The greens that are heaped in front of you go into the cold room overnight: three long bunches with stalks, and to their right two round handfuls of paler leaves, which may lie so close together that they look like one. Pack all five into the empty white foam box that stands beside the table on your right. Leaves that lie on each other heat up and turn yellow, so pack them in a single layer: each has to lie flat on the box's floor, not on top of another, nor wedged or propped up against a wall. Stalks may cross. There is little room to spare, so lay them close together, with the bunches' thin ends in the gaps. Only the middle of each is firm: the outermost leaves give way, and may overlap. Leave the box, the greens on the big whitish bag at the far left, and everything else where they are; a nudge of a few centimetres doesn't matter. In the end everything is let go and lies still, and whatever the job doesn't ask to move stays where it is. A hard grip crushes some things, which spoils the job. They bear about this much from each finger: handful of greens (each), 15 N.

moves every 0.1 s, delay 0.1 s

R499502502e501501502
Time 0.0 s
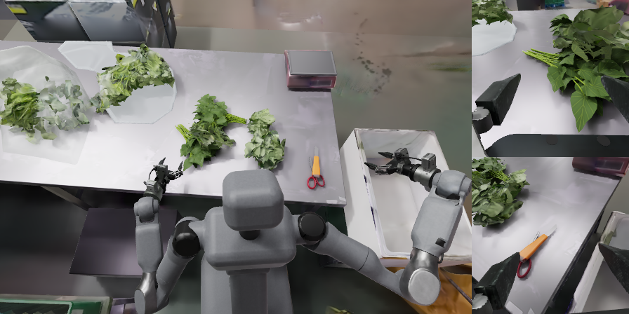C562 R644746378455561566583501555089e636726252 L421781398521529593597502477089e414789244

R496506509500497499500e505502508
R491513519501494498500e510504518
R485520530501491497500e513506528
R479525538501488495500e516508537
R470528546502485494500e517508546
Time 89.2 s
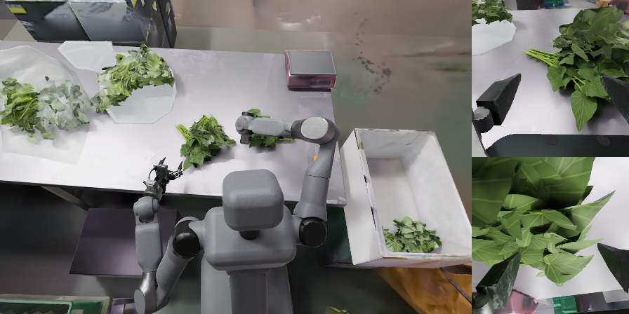C562 R518798458511582557402500519087e576690374 L421781398521530593597502477088e414789244

R501506503e506513505
R500507501
R500506502
R501505503
R500504502
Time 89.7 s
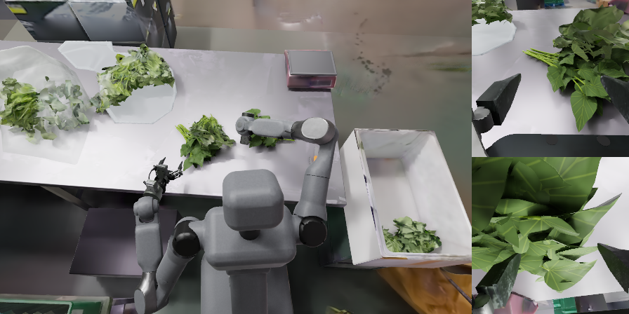C562 R518801459511582557402500519087e578694376 L421781398521530593597502477088e414789244

R501502501e504509503
Re505508502
hold
hold
hold
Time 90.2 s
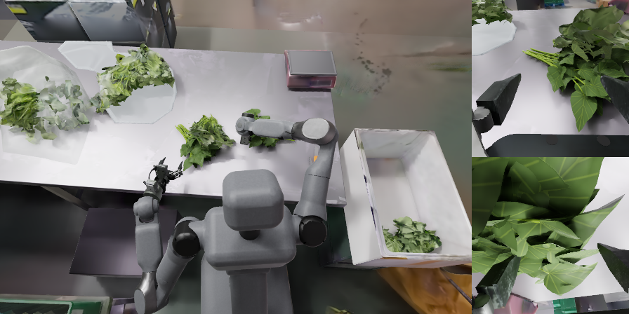C562 R518802460511582557402500519087e579696377 L421781398521530593597502477088e414789244

hold
R500500500500500500495
R500500500500500500495
R500500500500500500489
R500500500500500500489
R500500500500500500489
R500500500500500500489
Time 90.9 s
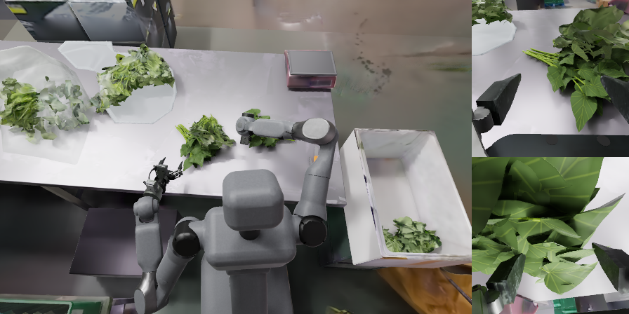C562 R518802460511582557402500519075e579696377 L421781398521530593597502477088e414789244

R500500500500500500489
R499500500500500500489
R499500500500500500489
R499500500500500500489
R499501499500500500489
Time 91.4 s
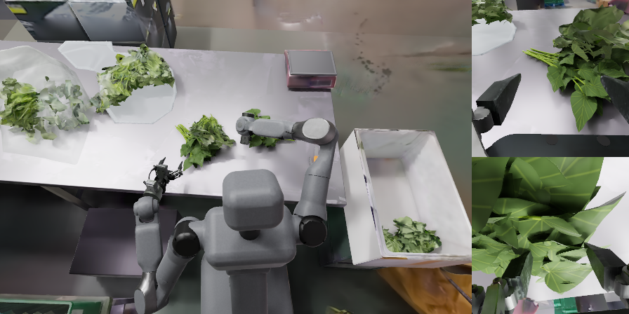C562 R518802460511581557402500519059e579696377 L421781398521530593597502477088e414789244

R500501500500500500489
R500501500500500500489
R500501500500500500489
R500501500500500500489
R500501500500500500495
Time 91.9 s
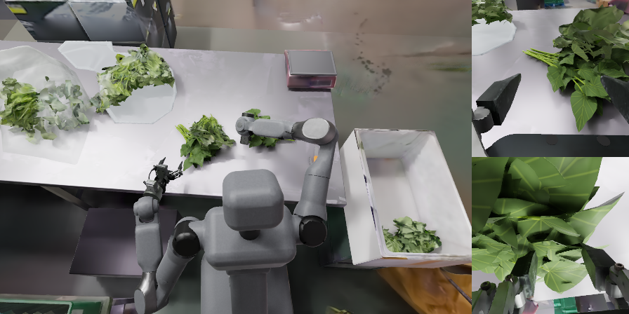C562 R518802460511581557402500519049e579696377 L421781398521530593597502477088e414789244

R500501500500500500495
R500501500500500500495
R500501500499500500505
hold
hold
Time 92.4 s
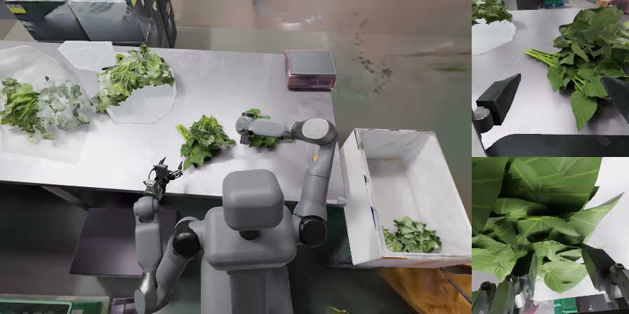C562 R518802460511582557402500519050e579696376 L421781398521530593597502477088e414789244

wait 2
R500499499
R500497499
R500488499
R500478499
R500465502
R501457504e511488492
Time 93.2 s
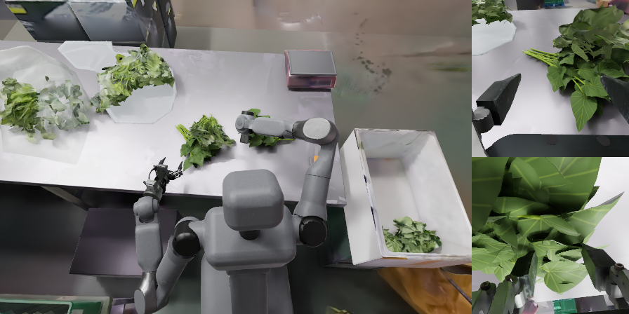C562 R518798459511583555402501519050e579694376 L421781398521530593597502477088e414789244

R500451504e512487491
R499449503
R499465504
R500483505
R502495502
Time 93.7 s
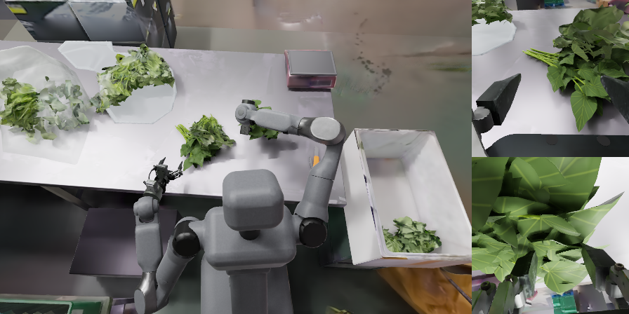C562 R518781459511582556402500519050e582688372 L421781398521530593597502477088e414789244

R502496501
R502496501
R502496501
R501496501
R501497501
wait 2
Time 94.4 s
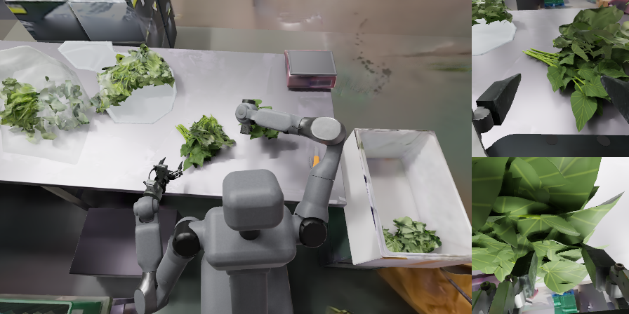C562 R518780460511582556402500519050e583688371 L421781398521530593597502477088e414789244

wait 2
R513497496501503500500
R526494493501506500500
R534493491500507500500
R536493490499507500500
R535493490500507499500
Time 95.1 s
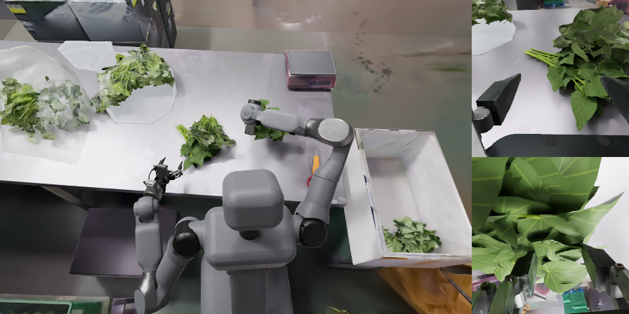C562 R528777456515582556404500527050e589686368 L421781398521530593597502477088e414789244

R535492491500508499500
R535493490500508500500
R536492491500508500500
R524496493500505500500e509490488
R523496494500505500500e508488487
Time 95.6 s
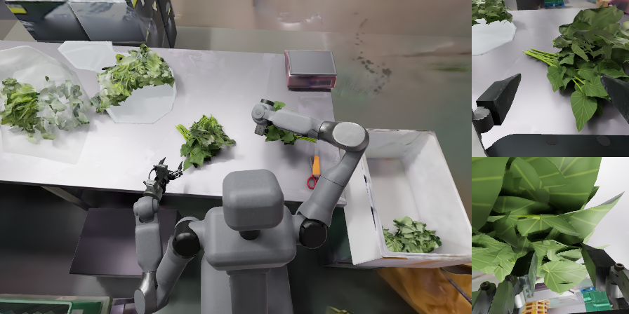C562 R545773451523582553408500539050e599684362 L421781398521530593597502477088e414789244

R531494492500506499500
R537492491500508500500
R525495493500506500500
R524495493500505500500e507490487
R530495491500506500500e509488484
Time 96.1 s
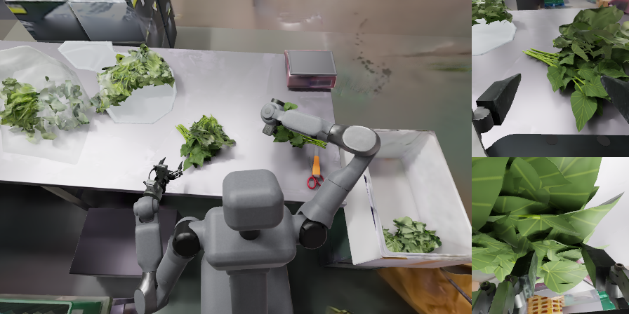C562 R557770447528582550413500548050e605680356 L421781398521530593597502477088e414789244

R538492492500508499500
R525495494500506500500
R524495494500506500500
R531494491500507500500e508491484
R536493490500508500500e509489480
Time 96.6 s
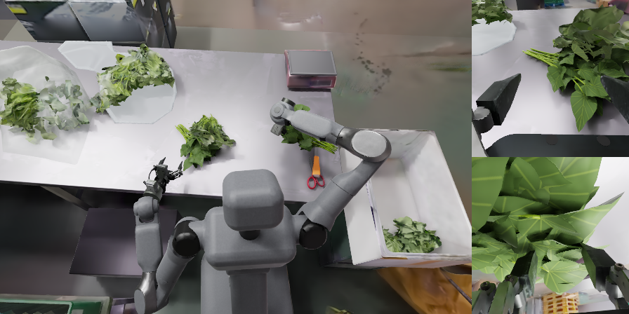C562 R571767443533582547418500558050e610677349 L421781398521530593597502477088e414789244

R526494494500505499500
R525495493500505500500
R531494491500507500500
R537493490500508500500e507491481
R524495494500505500500e499487486
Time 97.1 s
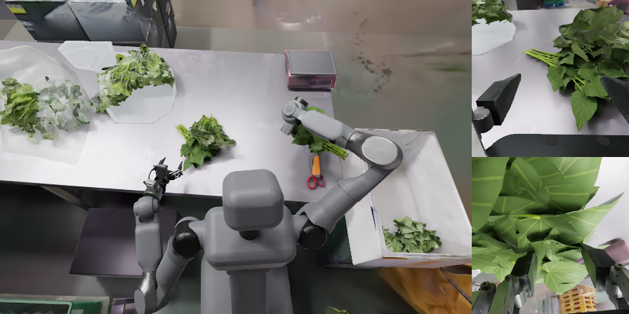C562 R586764438538582543426500567050e615675341 L421781398521530593597502477088e414789244

R526494494500506499500
R531495492500507499500
R537495490500508500500
R525496494500505500500e501492486
R525497493500505500500e497489487
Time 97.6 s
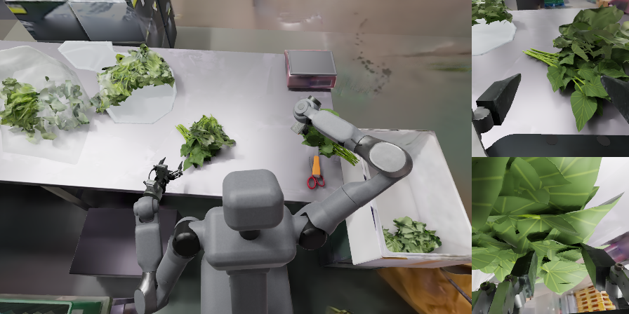C562 R600761433543582538433500574050e618673333 L421781398521530593597502477088e414789244

R533495492500507499500
R538496490500509500500
R525498493500506500500
R525498494500506500500e497492490
R532498492500507500500e496490488
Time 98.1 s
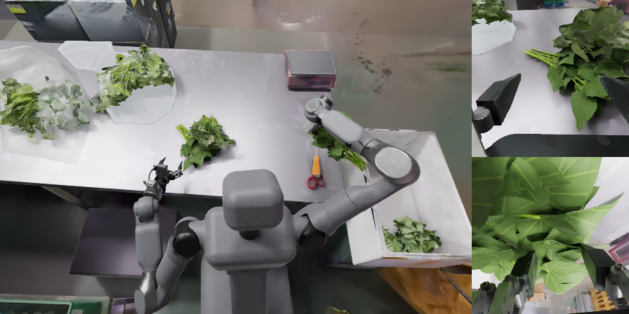C562 R613760429546582533441500581050e619671327 L421781398521530593597502477088e414789244

R540497490501509498500
R527499493500506499500
R526500492500506500500
R532499491500508500500e499495491
R538500490500509500500e497493491
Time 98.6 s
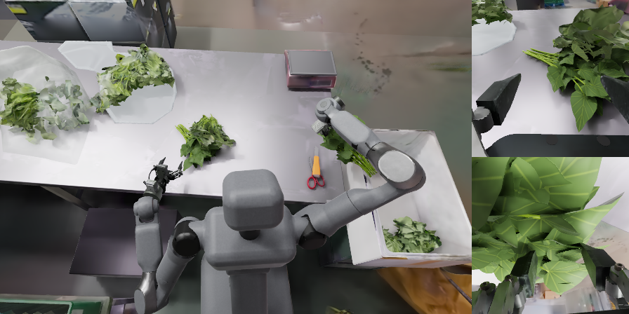C562 R627759424550582528451500587050e620669322 L421781398521530593597502477088e414789244

R527498494500506499500
R527499493500505500500
R532499491500505500500
R539500489500507500500e502498491
R525500493500505500500e496494495
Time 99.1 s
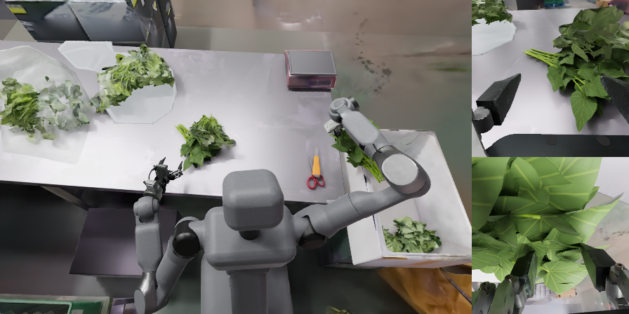C562 R642759420553582523461500592050e621669318 L421781398521530593597502477088e414789244

R527498493500504499500
R532498491500504499500
R539499489500505500500
R526500493500504500500
R526500493501504500500e500498496
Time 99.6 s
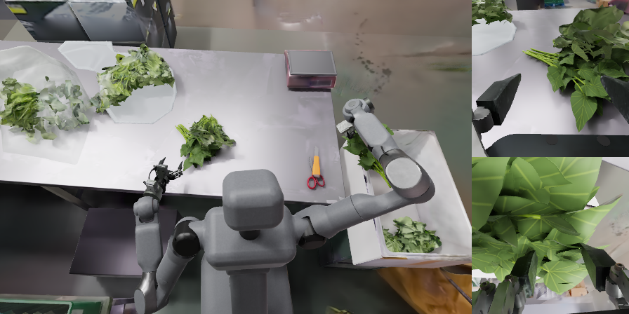C562 R656758415554582518467500594050e622669315 L421781398521530593597502477088e414789244

R531500491500504500500e500498495
R540498488500505499500
R527498493500504499500
R526500492500504500500
R531500491500504500500
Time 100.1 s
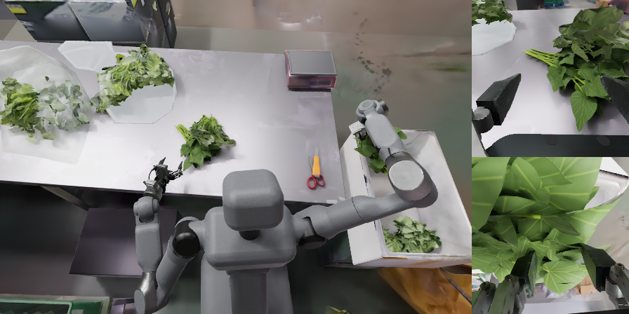C562 R670758411555582515473500596050e624670312 L421781398521530593597502477088e414789244

R539500489500505500500
R526499493500504500500
R526499493
R532500491
R539500488500503500500
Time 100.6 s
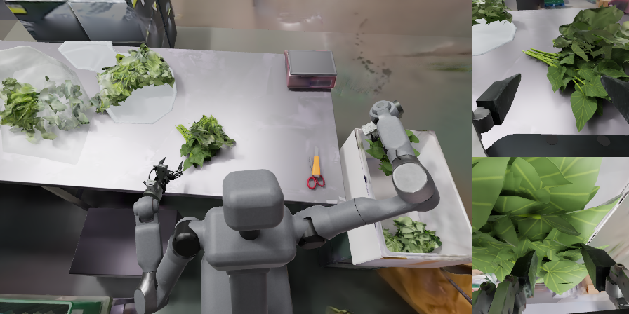C562 R683758407556582513477500597050e627672310 L421781398521530593597502477088e414789244

R526499491
R526499493
R532499492
R539499488
R527499491
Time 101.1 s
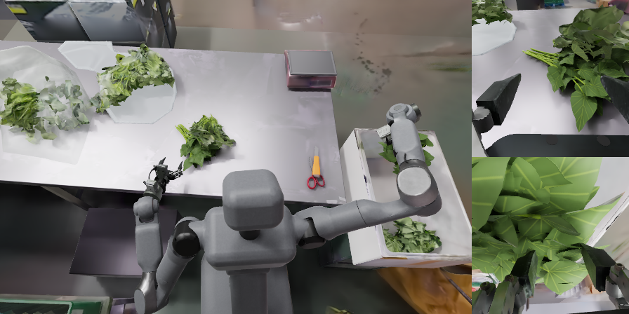C562 R698758402556582512479501598050e630676308 L421781398521530593597502477088e414789244

R526500492
R531501491
R539501488
R526501491
R525507492
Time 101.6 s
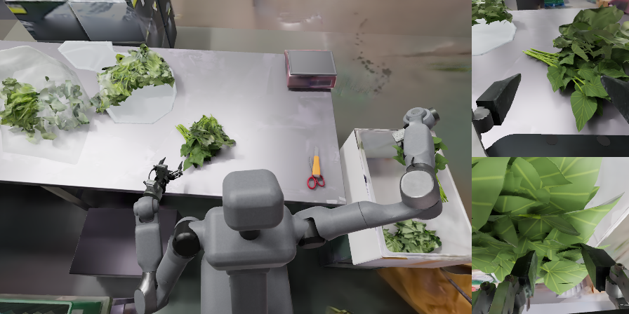C562 R713758397556582512479500598050e633680307 L421781398521530593597502477088e414789244

R528514492
R534519488
R522513492
R515519494
R513528496
